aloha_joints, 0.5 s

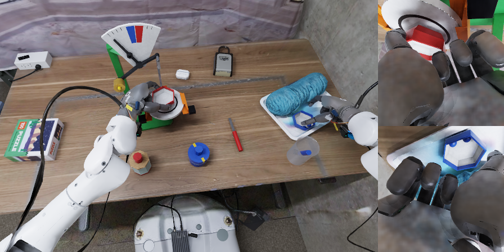R joints -80 -54 18 -101 -25 -14 28, 497 -522 70, 14 16 -98, -78 62 -1, 82, tips -56 -118 237, -54 -217 237, -14 -136 142, 7 -136 145, 23 -142 130. L joints 39 36 43 -126 19 56 -3, 576 28 163, 27 -57 -77, 91 42 1, 71, tips -44 125 233, -47 213 234, -12 139 144, 10 141 147, 28 145 133. Camera 98 -4 788, 50 -7 -86, -13 -99 0
[0.686, 0.631, 0.748, -2.205, 0.337, 0.979, -0.051, 0.74, -0.044, 0.125, 0.233, -0.047, 0.213, 0.234, -0.012, 0.139, 0.144, 0.010, 0.141, 0.147, 0.028, 0.145, 0.133, -1.392, -0.939, 0.319, -1.760, -0.441, -0.245, 0.486, 0.87, -0.056, -0.118, 0.237, -0.054, -0.217, 0.237, -0.014, -0.136, 0.142, 0.007, -0.136, 0.145, 0.023, -0.142, 0.130]

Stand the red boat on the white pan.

[0.686, 0.618, 0.749, -2.181, 0.331, 0.960, -0.038, 0.99, -0.048, 0.116, 0.232, -0.049, 0.220, 0.233, -0.012, 0.139, 0.144, 0.010, 0.141, 0.147, 0.028, 0.145, 0.133, -1.392, -0.939, 0.319, -1.760, -0.441, -0.245, 0.486, 0.88, -0.056, -0.119, 0.237, -0.054, -0.216, 0.237, -0.014, -0.136, 0.142, 0.007, -0.136, 0.145, 0.023, -0.142, 0.130]
